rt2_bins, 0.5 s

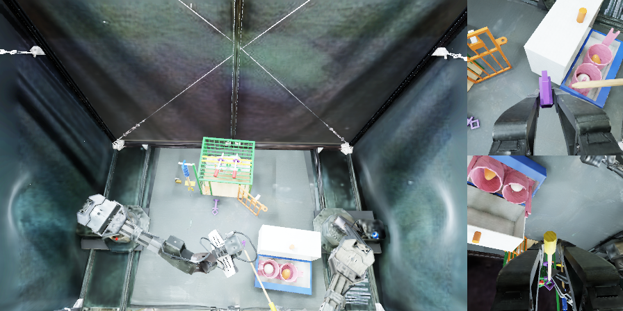R -293 -137 288, 37 19 -91, -45 89 0, 13. L -92 -32 247, 34 -70 -63, -89 -45 1, 11. Camera -216 10 1234, 44 -1 -90, 1 -100 2

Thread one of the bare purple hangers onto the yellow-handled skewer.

0 128 128 128 128 128 128 255 118 123 126 122 138 124 255
